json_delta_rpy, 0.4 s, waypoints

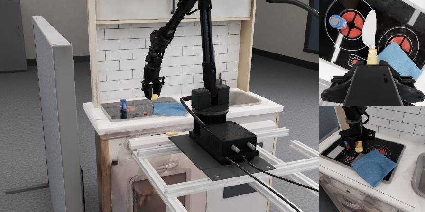R 294 60 123, 14 6 -99, 44 -90 1, 25. Camera -810 433 454, 90 -32 -30, -34 -94 0

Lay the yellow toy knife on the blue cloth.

{"arm": {"position": {"x": -43.5, "y": -68.5, "z": -13.7}, "rotation": {"roll": 0.8, "pitch": -0.2, "yaw": 6.2}, "grip": 0.18}}
